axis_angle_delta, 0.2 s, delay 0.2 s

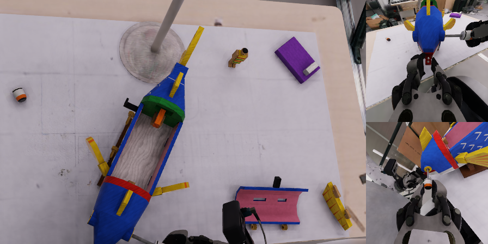R 129 26 118, 30 94 -18, 65 -34 -68, 18. L 125 141 83, 88 -42 -22, -44 -90 -3, 14. Camera 147 199 852, 26 -28 -92, -8 -96 27

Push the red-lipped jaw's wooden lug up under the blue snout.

right position: 0.4 0.8 -0.1; rotation: 0.58 0.81 -0.08 0.6; gripper: 0.0
left position: 0.0 0.0 -0.1; rotation: -0.26 -0.69 -0.68 0.1; gripper: 0.0
